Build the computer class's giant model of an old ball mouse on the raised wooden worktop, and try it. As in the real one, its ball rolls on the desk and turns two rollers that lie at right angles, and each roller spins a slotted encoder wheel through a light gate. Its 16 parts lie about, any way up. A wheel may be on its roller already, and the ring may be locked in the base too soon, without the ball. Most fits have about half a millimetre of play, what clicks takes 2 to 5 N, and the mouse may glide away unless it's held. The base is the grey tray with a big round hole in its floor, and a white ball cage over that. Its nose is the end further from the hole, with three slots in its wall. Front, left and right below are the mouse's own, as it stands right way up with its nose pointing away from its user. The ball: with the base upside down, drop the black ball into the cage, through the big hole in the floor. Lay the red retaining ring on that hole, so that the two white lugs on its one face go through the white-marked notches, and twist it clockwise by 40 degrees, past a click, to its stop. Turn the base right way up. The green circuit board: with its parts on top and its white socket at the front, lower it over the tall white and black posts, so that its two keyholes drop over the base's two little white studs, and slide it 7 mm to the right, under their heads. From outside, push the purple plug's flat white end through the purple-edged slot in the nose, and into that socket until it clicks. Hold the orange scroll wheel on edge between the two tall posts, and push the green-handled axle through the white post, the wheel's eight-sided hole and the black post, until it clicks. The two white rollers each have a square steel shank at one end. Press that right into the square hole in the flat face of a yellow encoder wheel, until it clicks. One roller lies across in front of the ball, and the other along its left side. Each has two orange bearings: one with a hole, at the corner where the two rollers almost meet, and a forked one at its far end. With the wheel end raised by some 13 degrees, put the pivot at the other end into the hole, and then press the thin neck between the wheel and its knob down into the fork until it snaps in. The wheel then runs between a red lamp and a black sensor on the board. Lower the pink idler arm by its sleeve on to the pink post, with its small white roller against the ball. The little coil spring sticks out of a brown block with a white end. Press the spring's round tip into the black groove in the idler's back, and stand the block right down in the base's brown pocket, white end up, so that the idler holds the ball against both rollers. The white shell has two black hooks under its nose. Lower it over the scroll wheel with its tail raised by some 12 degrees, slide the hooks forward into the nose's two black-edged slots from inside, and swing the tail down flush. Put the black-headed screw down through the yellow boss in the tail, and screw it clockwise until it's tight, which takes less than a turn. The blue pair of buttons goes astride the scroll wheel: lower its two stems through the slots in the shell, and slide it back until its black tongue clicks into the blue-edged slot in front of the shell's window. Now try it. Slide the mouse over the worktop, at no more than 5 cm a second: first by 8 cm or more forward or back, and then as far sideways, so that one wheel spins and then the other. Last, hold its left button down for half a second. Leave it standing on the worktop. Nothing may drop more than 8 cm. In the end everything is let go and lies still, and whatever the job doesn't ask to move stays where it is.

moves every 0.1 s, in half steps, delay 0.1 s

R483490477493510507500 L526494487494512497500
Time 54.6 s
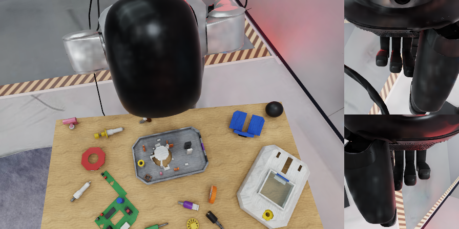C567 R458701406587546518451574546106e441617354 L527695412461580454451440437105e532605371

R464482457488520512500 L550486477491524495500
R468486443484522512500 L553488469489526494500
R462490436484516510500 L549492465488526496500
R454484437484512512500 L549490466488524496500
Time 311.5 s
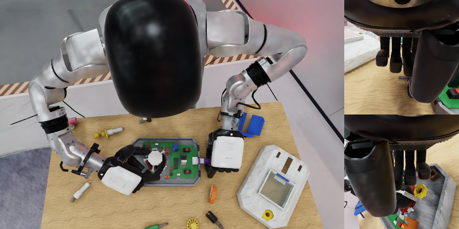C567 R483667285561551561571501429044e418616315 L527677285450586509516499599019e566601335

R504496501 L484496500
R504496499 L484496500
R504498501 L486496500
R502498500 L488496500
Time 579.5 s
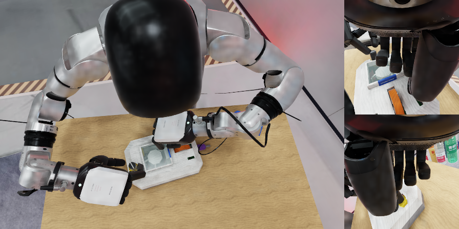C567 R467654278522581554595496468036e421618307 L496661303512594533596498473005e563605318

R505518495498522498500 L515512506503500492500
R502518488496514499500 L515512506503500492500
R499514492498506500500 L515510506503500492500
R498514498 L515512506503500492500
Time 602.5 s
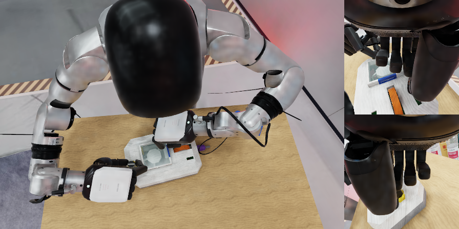C567 R467660280516581556598494481018e425618301 L496661303512594533596497473005e563605318

R495500489498542502490 L511510506503498494500
R496500487497544504490 L512510504503498494500
R494500487497544504490 L512510504503498494500
R492498485495544503490 L512510504503500494500
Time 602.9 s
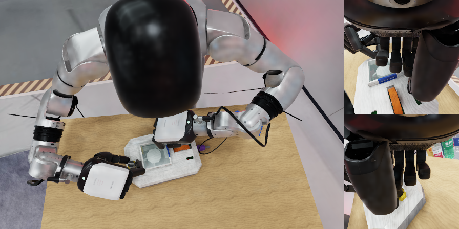C567 R468661281528580553591494460017e423621312 L496661303512594533596497473005e563605318

R491496481495530503490 L512510504503500494500
R491494477494518503492 L512510504503500494500
R491492477495510503493 L512510504503498494500
R491492479496510501493 L512510504503498494500
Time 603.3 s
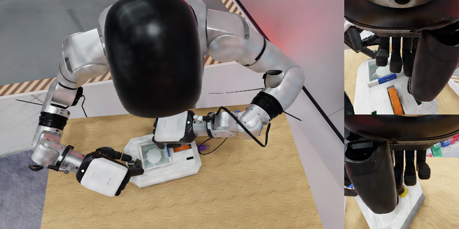C567 R468662282533581549586496449013e424623320 L496661303512594533596497473005e563605318

R491492477496508501493 L512510504503498494500
R491492477496508499493 L514510504503498494500
R493492481496506499493 L513510506503500494500
R493492481496506499493 L513510506503500494500
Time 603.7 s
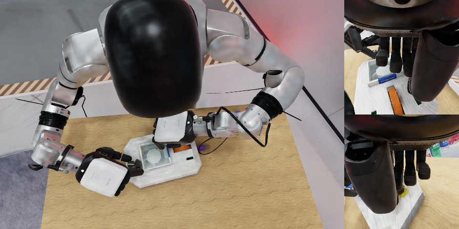C567 R468662282533581549586496448013e424623320 L496661303512594533596498473005e563605318

R493492481496506501493 L513510506503500494500
R493492481496506501493 L513510506503500492500
R493492481496506501493 L513510506503500492500
R493492481496506499493 L513510506503500494500
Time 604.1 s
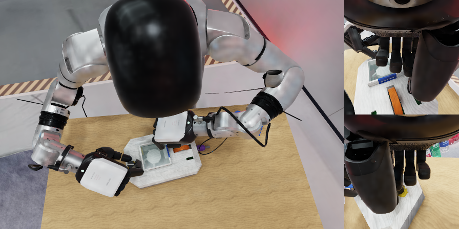C567 R468662282533581549585496448013e424623320 L496661303511594533596498473005e563605318

R493492481496506499493 L513510506501500494500
R493492481496506499493 L513510506503500494500
R493492481496506499493 L513510506503500494500
R493492481496506501493 L513510506503500492500
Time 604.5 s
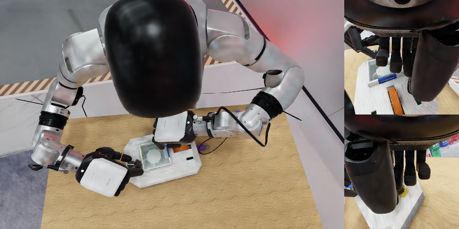C567 R468662282533581549585496448013e424623320 L496661303511594533596498473005e563605318

R493492481496506501493 L513510506503500492500
R494494485 L513510506503500492500
R497496492498504500493 L513510506503500494500
R499498496498502500493 L513510506501500494500
R500500500500500498493 L513510506503500494500
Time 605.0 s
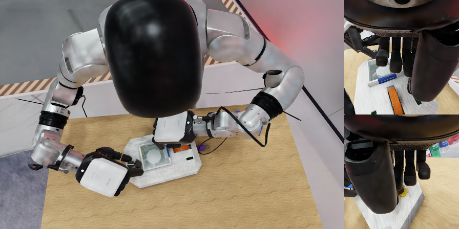C567 R468662282533581549585496448013e424623320 L496661303512594533596498473005e563605318

R500500500500502498514 L513510506503500494500
R500500498500502498513 L513510506503500494500
R500498498500502500510 L513510506503500494500
L513510506503502494500
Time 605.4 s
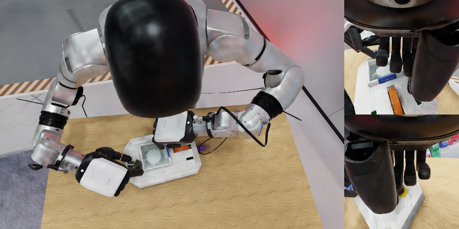C567 R468662282534581548585496448013e424623320 L496661303511594533596498474005e563605318

L513510506503502494500
L513510506503500492500
R499500496500500500517 L513510506503500492500
R497500494500500500517 L513510506503500492500
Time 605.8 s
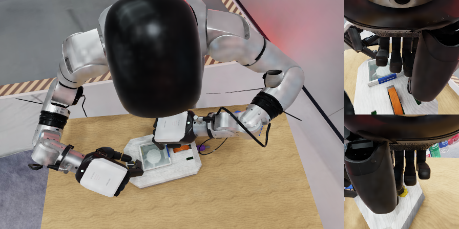C567 R468662282534581549585496447016e424623320 L496661303511594533596498473005e563605318

R497500494500500500524 L508502503501500496500
R499498496500498500519 L500494500500500500500
R501482494498498498512 L505466497500496500500
R503468494498498498506 L505438495502494502500
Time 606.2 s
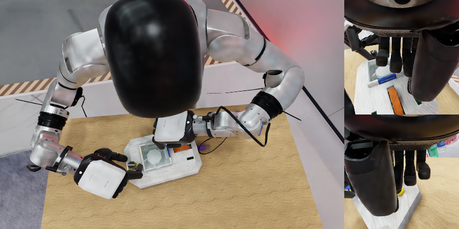C567 R467662280534581549584497446037e424623320 L497661303514593533596496473005e563604318

R503464496498506498505 L506412487503482506505
R502472500498514500505 L491396479502472516505
R502480500498516500505 L497410475502468514500
R502480498496526499505 L497412467502464516508
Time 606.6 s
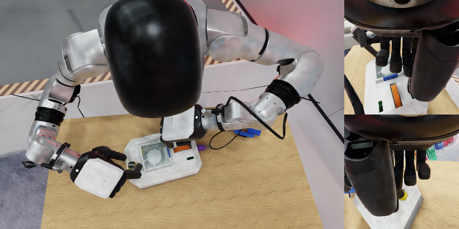C567 R467657281536580547582496443038e423622323 L503652302515592536598491483005e567593320

R500484500498536500505 L499414462502458516508
R500484502496542501500 L508422459500452512513
R498484498495542503500 L505426448494452511511e504502559
R498484500495542503500 L507432432486452510514
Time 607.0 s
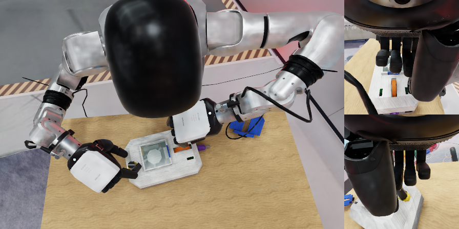C567 R467655281546580538567496426038e427623334 L508643303505588548599491507011e569579326

R498486502495542503500 L532452442490454499511
R498490500495526503500 L541474463500454498514
R500496500497510504500 L545484470504454499511
L550496473506454497511
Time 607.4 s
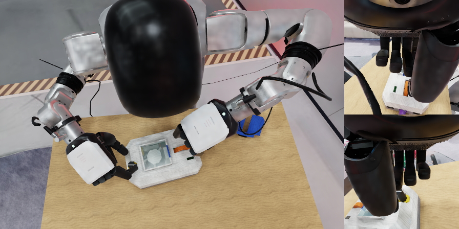C567 R466653281553581525550495413038e434623344 L514638296494588547594489534022e569586338

R503500505 L554504477507454495509
R503500505 L559514480509454493507
R503500505 L563522483509452493505
R503500505 L569530485509454491505
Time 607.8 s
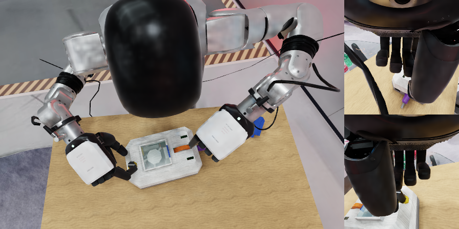C567 R466653281552582525549495413038e434623344 L524642296487585552582479554027e568587344

R503500505 L572534490509454491505
R504500503 L552522487505468493505
R504502503 L551526493505470495505
L555532498507468493505
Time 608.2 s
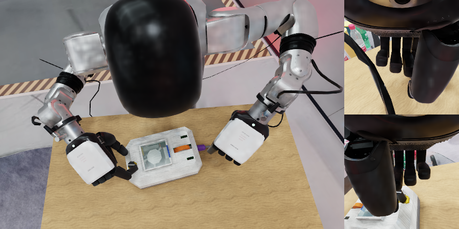C567 R467652281552582525550495414038e434623344 L534648297481582555567470568027e566588348

L551528497507470495505
L553530499507468493505
L558536502507466493505
L554534502505468493505
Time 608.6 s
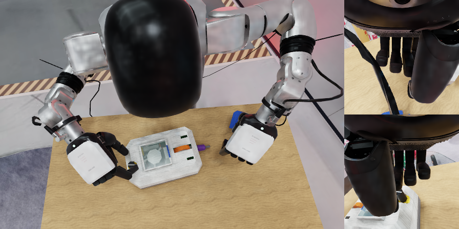C567 R467653281552582525550495414038e434623344 L543654299477578558554460574027e566588350

L556536506507470493505
L555538508507470491505
L555536508507472491505
L539522497501480494505
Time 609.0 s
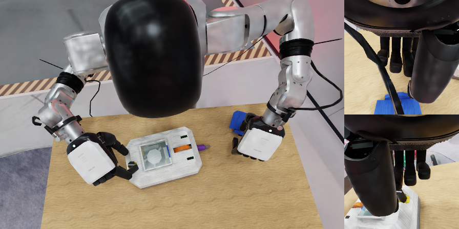C567 R467653281552582525550495414038e434623344 L552661304472574561540451578028e565589350

L531518494501482496505
L527516494499484496505
L529516494501484496505
L527514494499486496505
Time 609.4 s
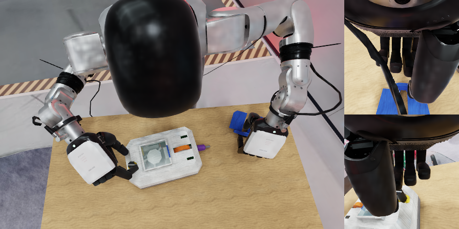C567 R467653281552582525550495414038e434623344 L556665306469572562532446578028e566590350

L523510491497486495505
L520508489497488495505
L520506487494490497505
L520508489496490497505
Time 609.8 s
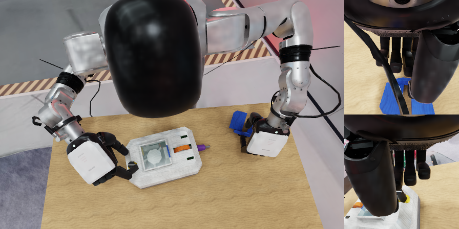C567 R467653281552582525550495414038e434623344 L559668308467570563527443578028e566591349

L520508489496490497505
L516504488496492497505
L514500484494494497505
L511496481492496497505
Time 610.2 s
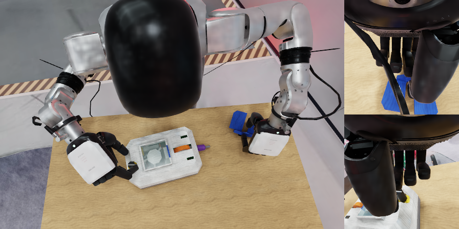C567 R467653281552582525550495414038e434623344 L560669309465569564524441577028e566591349

L509496481492496497505
L509496481492496497505
L507496481492496499505
L506496483492498499505
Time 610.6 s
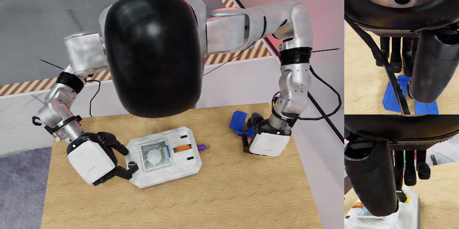C567 R467653281552582525550495414039e434623344 L561669309465570563523441578028e566591349

L506496487494498499505
L505498493496498499505
L502500498498498500505
L500500500500500500505
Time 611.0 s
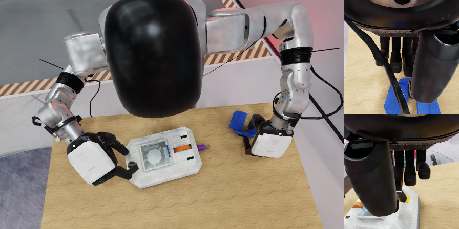C567 R467653281552582525550495414039e434623344 L561669307465572560522444580028e566591349

L500500502500500500505
L500500502500500500505
L496510499500502500505
L490520497502502502505
L488526500
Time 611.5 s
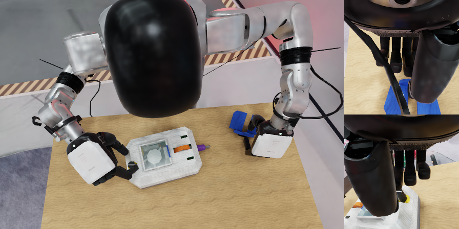C567 R467653281552582525550495414039e434623344 L561670306465572560522444580028e566592349

L493526507
L497518510
L499516508502502500496
L499516508
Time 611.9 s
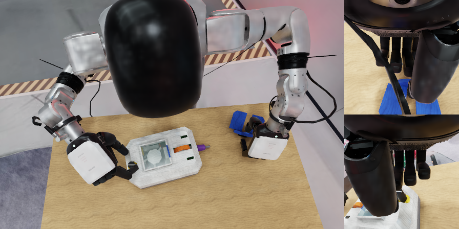C567 R467653281552582525550495414039e434623344 L560673306465571561523444579028e566594347

L499514508
L499512508
L499510506
L499510506500500500491
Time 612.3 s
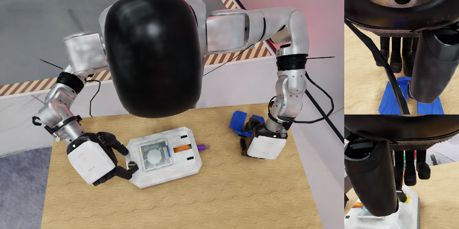C567 R467653281552582525550495414039e434623344 L560675307465571561523444579028e565594347

L497510506500500500491
L497508504
L497506504
L498504502502500500482
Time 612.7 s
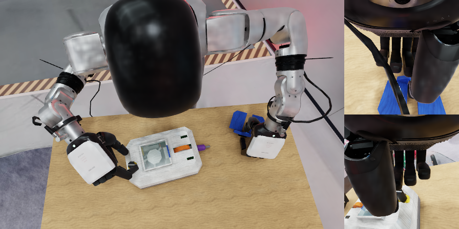C567 R467653281552582525550495414039e434623344 L560676308465571561523444579021e565595348

L498504502500500500482
L498504502
L498502502
L497502504
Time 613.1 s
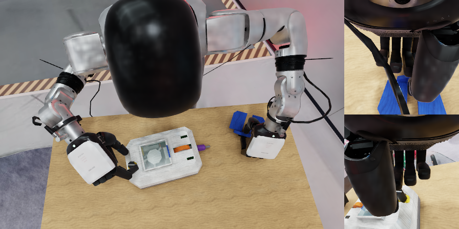C567 R467653281552582525550495414039e434623344 L560676307465571561523444579009e565595348

L497502504
L498502502
L498502502
L498502502
L498502502
L498502502
L497502504
L497502504
L498502502
hold
L498502502
L497502504
L497502504
L498498502
L498496502
L498482502
L498466498
L497454494
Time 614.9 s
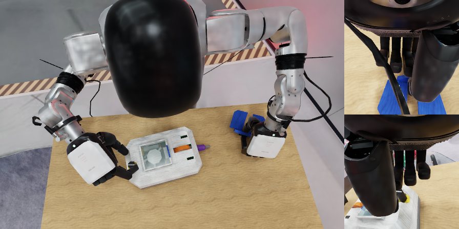C567 R467653281552582525550495414039e434623344 L561675308466572561523443579009e565594348

L497448492
L497464490
L497480490
L499492494
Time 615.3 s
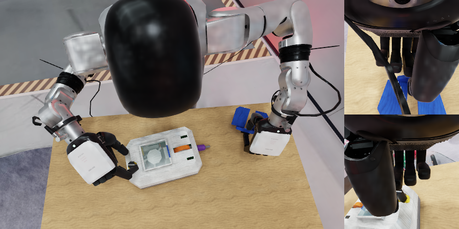C567 R467653281552582525550495414039e434623344 L560668308466572561523444580009e565590350

L500496498
hold
hold
hold
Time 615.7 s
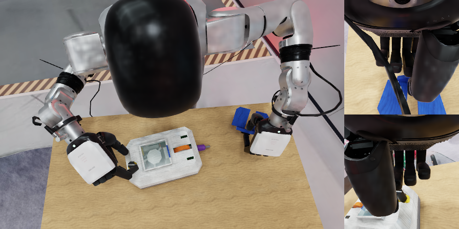C567 R467653281552582525550495414039e434623344 L560668307466572560523444580009e565590350

hold
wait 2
L474492486497508508496
L449484473494514515496
L432480466491518521496
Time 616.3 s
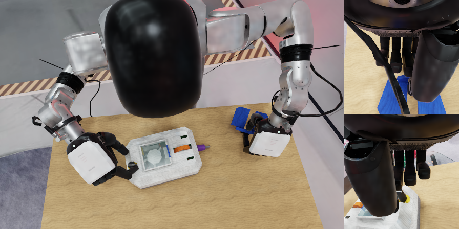C567 R467653281552582525550495414039e434623344 L559667306466572561526445579009e566590349

L424478467489520523496
L421478471489522521496
L425478471489522519496
L425474471489524519496
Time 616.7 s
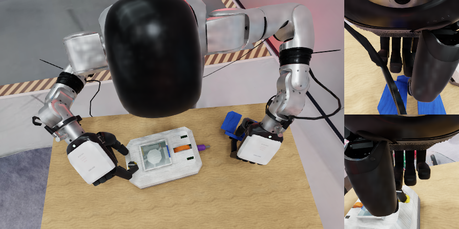C567 R467653281552582525550495414039e434623344 L547663300464572560541454579009e566591347

L423472473487526520496
L428476478489524519496
L426474480487524518496
L424472479487526518496
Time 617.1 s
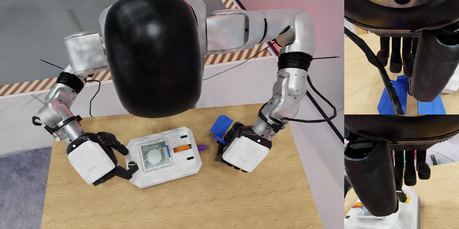C567 R467653281552582525550495414039e434623344 L536659295466573560555464575009e567592343

L434474483488524516496
L431472486488526516496
L425470487487530518496
L437474491490524517496
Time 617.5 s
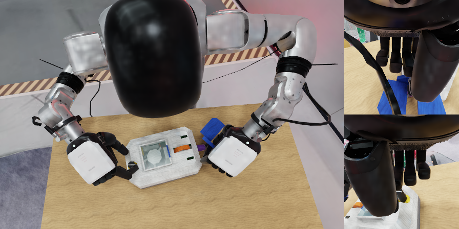C567 R467653281552582525550495414039e434623344 L526654291468575559568475569009e568593339

L436474495488526514496
L430470496486530516496
L418464495479538517496
L421468501482540516496
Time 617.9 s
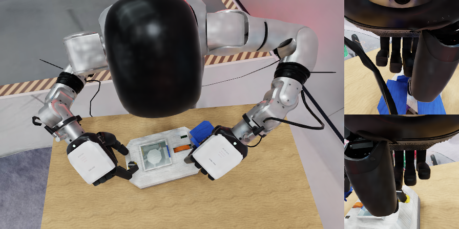C567 R467653281552582525550495414039e434623344 L515649288472578556580487558009e568595334

L428474508482538514496
L436478509484536512496
L454486512489524509496
L462488511491522507496
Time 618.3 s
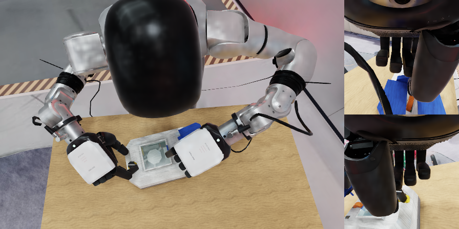C567 R467653281552582525550495414039e434623344 L505645288478582553591498541009e568598328

L466488511491520507496
L465486507489522507496
L470496510491518505496
L475502509493514505496
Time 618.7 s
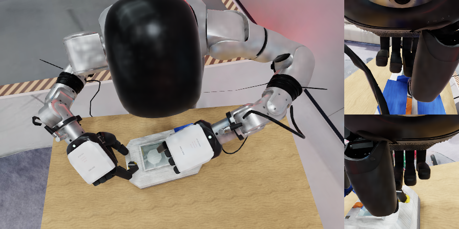C567 R467653281552582525550495414039e434623344 L500644289482585550595502531009e567599325

L482504510495510503496
L487506504497506504496
L490508501
L490510501
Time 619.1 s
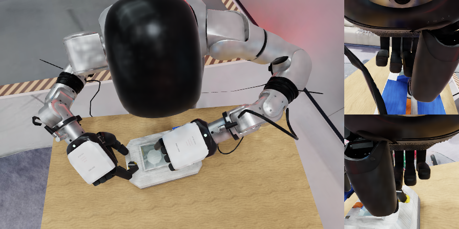C567 R467653281552582525550495414039e434623344 L499645290484586549596503527009e566601325

L490508501
L490502501
L490498503
L488494502
